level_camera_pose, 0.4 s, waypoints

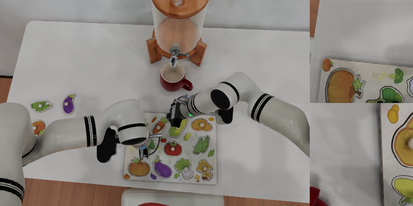R 8 820 194, -40 92 6, -14 0 -99, 0. L -75 811 97, 0 100 0, -7 0 100, 18. Camera 836, -5 96 28, 100 5 0
R502705299460592506486500401000 L481703274500600500493500600018

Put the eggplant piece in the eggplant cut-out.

R502705299462592505487500401000 L466697281497600504518496598022
